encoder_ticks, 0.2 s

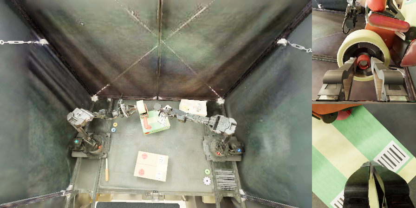R joints -28 15 13 0 30 0, 233 -13 99, 24 46 -86, 89 -46 0, 0. L joints 62 10 58 44 -80 -111, 258 154 186, 32 -94 9, -7 -12 -99, 24. Camera -175 8 1137, 44 0 -90, 2 -100 1
1734,2214,2196,2053,2393,2047,0,2748,2161,2712,2546,1137,780,24

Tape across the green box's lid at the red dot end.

1737,2220,2196,2055,2401,2045,0,2656,2143,2779,2468,1131,818,0
